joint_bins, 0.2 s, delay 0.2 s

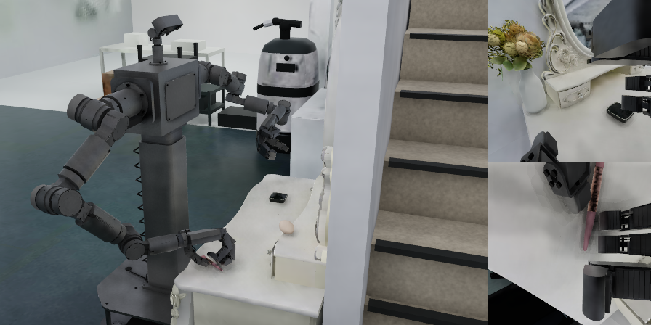R joints -109 35 -145 99 28 44 147, 353 -335 10, 22 0 -98, -90 -39 -20, 24, tips -60 -75 129, -64 -105 129, -40 -121 127, -6 -90 64. L joints -80 -20 -91 81 -141 -101 -2, 352 428 163, 83 -4 -55, 4 -99 13, 112, tips -60 53 145, -86 178 129, -65 205 125, -11 105 32. Camera 942 -1679 892, -32 88 -34, 94 34 0

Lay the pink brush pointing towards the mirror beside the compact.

130 130 126 123 126 130 131 30 128 125 125 130 133 123 130 133 124 128 128 128 128 128 128 128 128 128 128 227 128 128 128 128 128 128 128 128 128 128 128 128
